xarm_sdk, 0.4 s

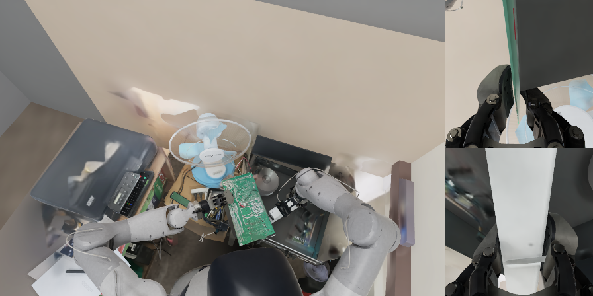R 451 -272 116, 0 -1 -100, 83 56 0, 41. L 421 28 215, 48 -86 -15, 17 26 -95, 6. Camera 66 57 1293, 48 2 -88, 7 -100 2
right.set_servo_cartesian([450.8, -272.4, 115.7, -179.8, 0.3, 123.9])
right.set_gripper_position(279)
left.set_servo_cartesian([420.5, 27.7, 215.2, -98.7, 15.8, -153.1])
left.set_gripper_position(41)

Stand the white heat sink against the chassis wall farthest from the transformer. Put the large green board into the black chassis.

right.set_servo_cartesian([450.8, -272.2, 115.7, -179.8, 0.3, 123.9])
right.set_gripper_position(0)
left.set_servo_cartesian([420.5, 27.9, 215.0, -98.7, 15.9, -153.1])
left.set_gripper_position(0)
